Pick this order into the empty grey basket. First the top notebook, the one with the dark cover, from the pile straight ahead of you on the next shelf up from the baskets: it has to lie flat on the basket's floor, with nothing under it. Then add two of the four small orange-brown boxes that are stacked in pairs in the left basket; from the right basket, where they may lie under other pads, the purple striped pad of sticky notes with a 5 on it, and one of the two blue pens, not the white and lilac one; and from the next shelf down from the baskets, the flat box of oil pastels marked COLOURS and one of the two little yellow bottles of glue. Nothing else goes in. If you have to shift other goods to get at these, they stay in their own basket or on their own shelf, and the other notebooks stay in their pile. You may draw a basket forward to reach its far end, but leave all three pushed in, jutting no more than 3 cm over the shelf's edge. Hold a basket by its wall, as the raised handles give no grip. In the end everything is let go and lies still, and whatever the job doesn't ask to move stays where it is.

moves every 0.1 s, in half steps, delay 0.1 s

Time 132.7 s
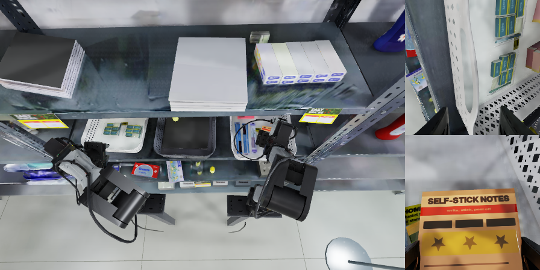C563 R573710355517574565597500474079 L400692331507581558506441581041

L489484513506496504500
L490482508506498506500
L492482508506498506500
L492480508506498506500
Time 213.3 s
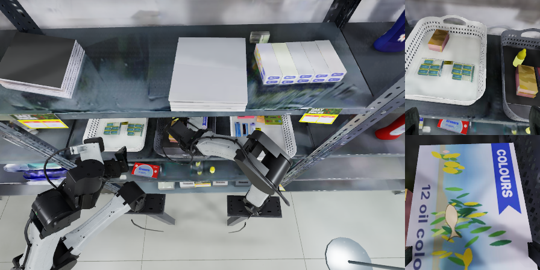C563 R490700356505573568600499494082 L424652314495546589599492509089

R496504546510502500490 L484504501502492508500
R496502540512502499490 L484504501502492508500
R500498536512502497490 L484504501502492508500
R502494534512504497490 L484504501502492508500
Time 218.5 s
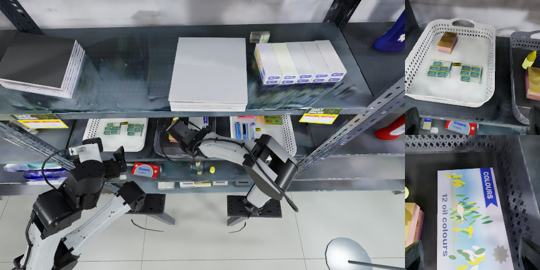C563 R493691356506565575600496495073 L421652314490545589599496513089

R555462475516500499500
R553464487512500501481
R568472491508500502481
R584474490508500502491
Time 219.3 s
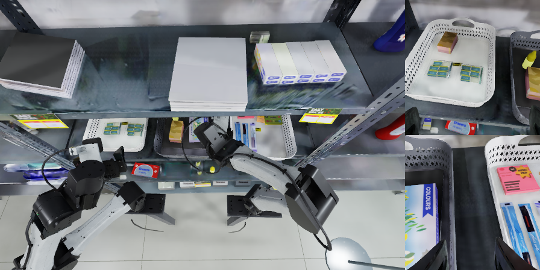C563 R517684352512558581599494489036 L421652314490545589599496513089

R546492492500490504500
R542502494498488504500
R548512496494488504500
R564516495494488504500
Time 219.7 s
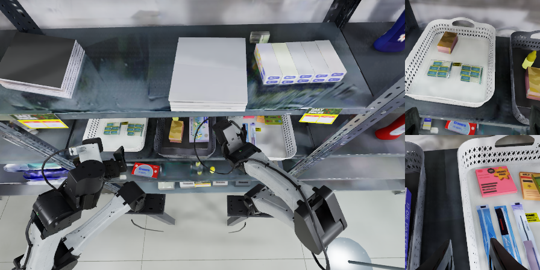C563 R529684352514558580599494487031 L421652314490545589599496513089

R534508496496486504500
R524524497494482506500
R526540499490482506500
R536550498488484507500
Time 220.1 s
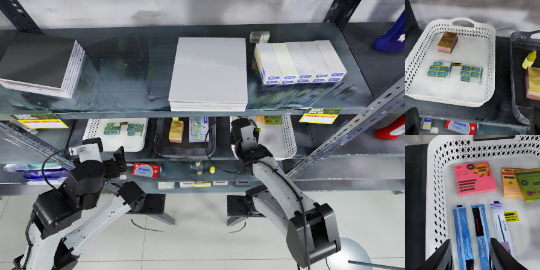C563 R541687353515562577599494486031 L421652314490545589599496513089

R510534498492480506500
R494538496492480508500
R486540497492480508500
R490544495492484508500
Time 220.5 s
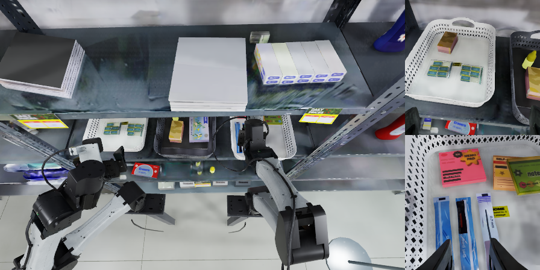C563 R547694354512566575599495488031 L421652314490545589599496513089

R490538495494486508500
R488528495496488508500
R486524495496488506500
R486520495498490506500
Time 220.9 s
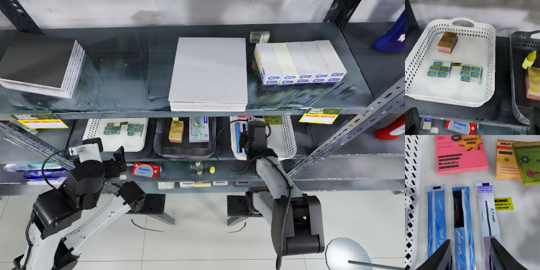C563 R548700353509569572600497491031 L421652314490545589599496513089

R486520495498490506500
R488518495498492506500
R488518495498492506500
R486516495500492506500
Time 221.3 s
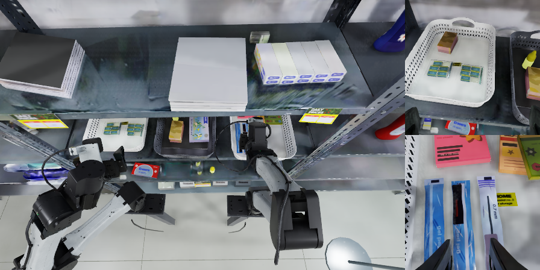C563 R548703353507570571600497492031 L421652314490545589599496513089

R486510495500492506500
R486504495500492506500
R486500497502494506500
R486500497502494506500
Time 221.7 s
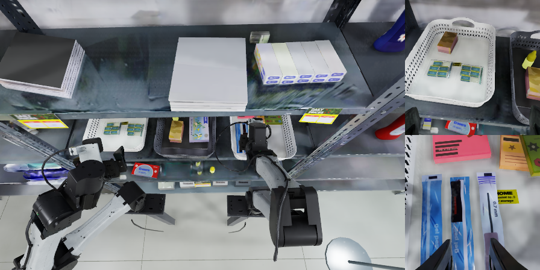C563 R549704353507571570600497493031 L421652314490545589599496513089

R486500497502494504500
R486500497502494504500
R486500497502494506500
R484500497502494506500
R484500497502494506500
R486500497502494506500
R486500497502494506500
R486500497502494506500
R486500497502494504500
R486500497502494504500
R486500497502494504500
R486500497502494506500
R486500497502494506500
R486498497502494504500
R488498499502494504500
R488498499502496504500
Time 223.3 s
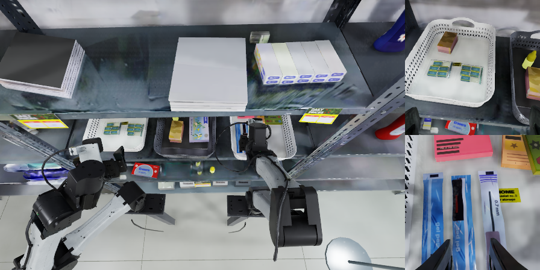C563 R548705353506571570600498494031 L421652314490545589599496513089

R488498499502496504500
R490496498502496504500
R490498498502496504500
R488496499502496504500
R490496498502496504500
R488506505498496504500
R486514509494496504500
R487510511496496504500
R485498517500498504500
R485490523502498506500
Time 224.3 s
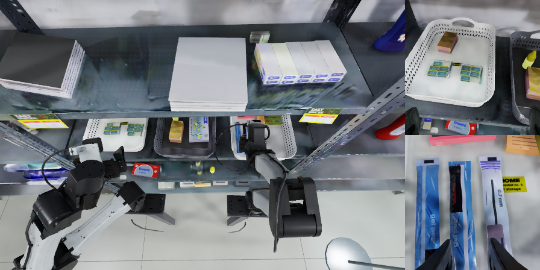C563 R548709352506575565600497494031 L421652314490545589599496513089

R485492527500498506500
R485486527504498506500
R483486527504500506500
R483488527502500506500
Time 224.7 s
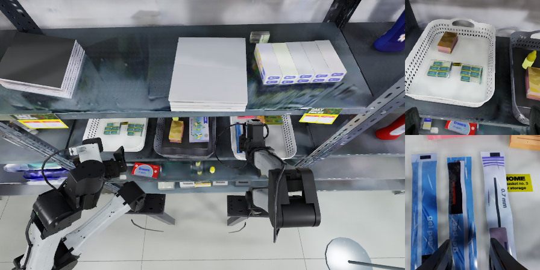C563 R548711353506578563600497494031 L421652314490545589599496513089

R483490529502500506500
R487486525504500506500
R487482521506500506500
R487478519508500506500
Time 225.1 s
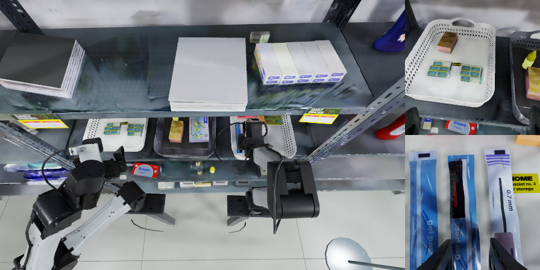C563 R548713354506580560600497494031 L421652314490545589599496513089

R487478519508500506500
R487478519508500506500
R487478519508500504500
R487478519508498504500
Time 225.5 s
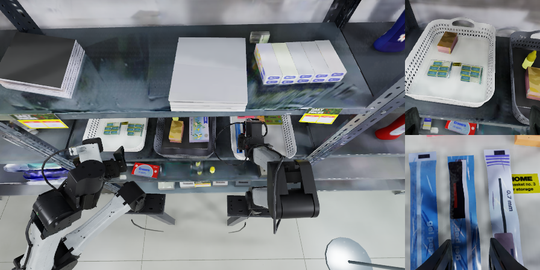C563 R548713354506580560600497493031 L421652314490545589599496513089

R489478519508498504500
R489478519508500504500
R489478519508500504500
R489478519508500504500
R489478519508500504500
R491478518508500504500
R493482514506500504500
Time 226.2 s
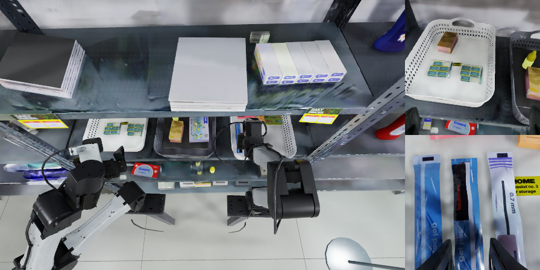C563 R547712355505579561600498494031 L421652314490545589599496513089

R494488508
R496490506
R496490506
R496490506
R494490506
R496490506
R496490506
R496490506
R496490506
R496492504
R496492504
R496492504
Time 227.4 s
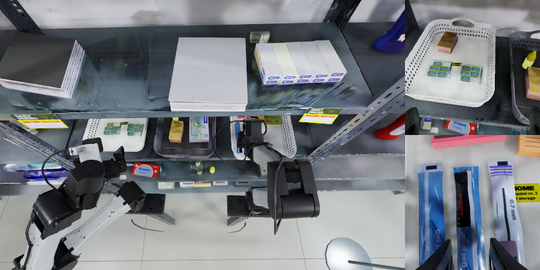C563 R547711356505578562600499493031 L421652314490545589599496513089

R496492504
R496500506
R496508508
R498516506
R498520498
R498524494
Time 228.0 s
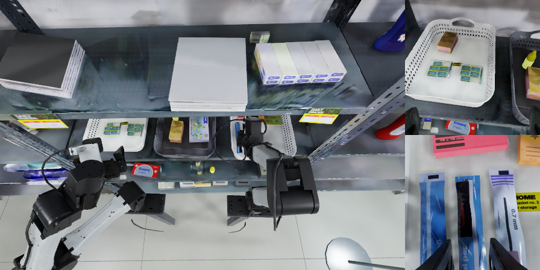C563 R546711358505577564600499493031 L421652314490545589599496513089

R500526494
R500530492
R499530486494498500500
R499526482494498500500
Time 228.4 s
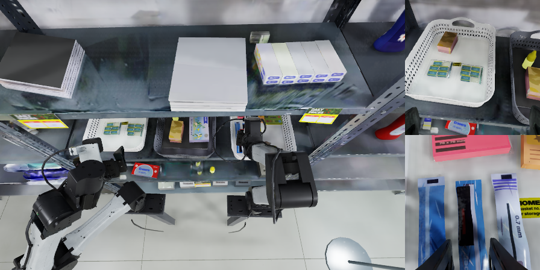C563 R546712360505576565600499493031 L421652314490545589599496513089

R499524480494498500500
R499524478492498500500
R499524478492498500500
R499524478492498500495
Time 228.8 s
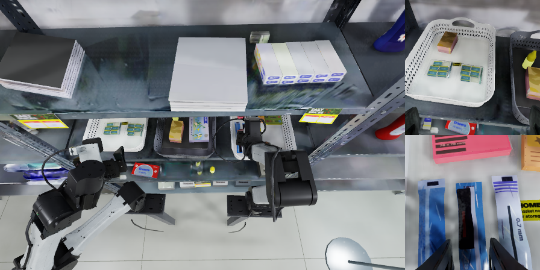C563 R546712360505575566600499493031 L421652314490545589599496513089

R499524478492498500495
R501524478492498500495
R501524478492498500495
R499520484494498500495
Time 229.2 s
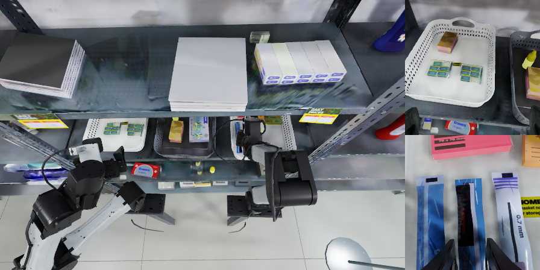C563 R546713360505576565600499493025 L421652314490545589599496513089

R499516486494498500495
R499514486494498500495
R499514486494498500495
R499514486494498500495
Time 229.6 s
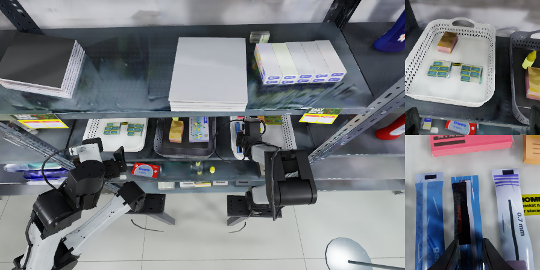C563 R546714359505576565600499493020 L421652314490545589599496513089

R499514486494498500495
R499514486494498500495
R499514488494498500508
R499514488
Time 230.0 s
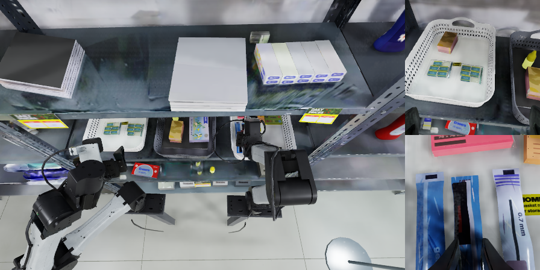C563 R546714359505576565600499493019 L421652314490545589599496513089

R501512488
R501512488
R501512488
R501512488
R501512488
R499512488
R499490482498500500500
R499466476
R503434482508500498500
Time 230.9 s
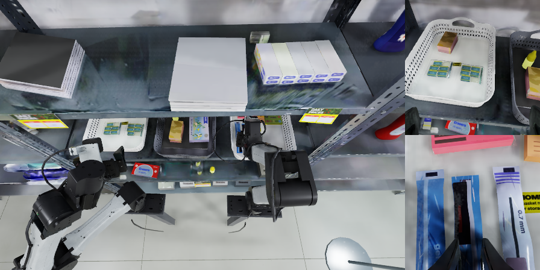C563 R546714357504578563600499494019 L421652314490545589599496513089

R508406504522498497500
R501376520538496494500
R495358524548496490500
R475348515553494487500
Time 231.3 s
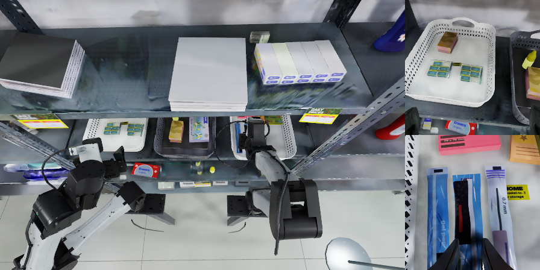C563 R547703353504574567600499495019 L421652314490545589599496513089

R458346500555494485500
R435362487550496490500
R425376480544502494500
R427406488530510501500
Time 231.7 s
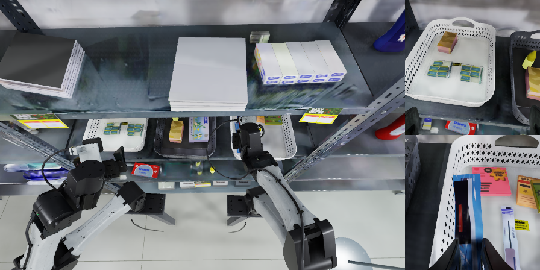C563 R535685351499556583600493506019 L421652314490545589599496513089

R438422499524516505500
R442434507520520509500
R466448508516520507500
R463458512512518509500
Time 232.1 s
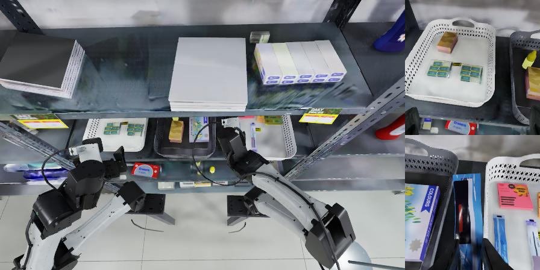C563 R522679348496550586599491510019 L421652314490545589599496513089

R449462517511516511500
R427468518507512514500
R447468517509512514500
R451478522507514516500
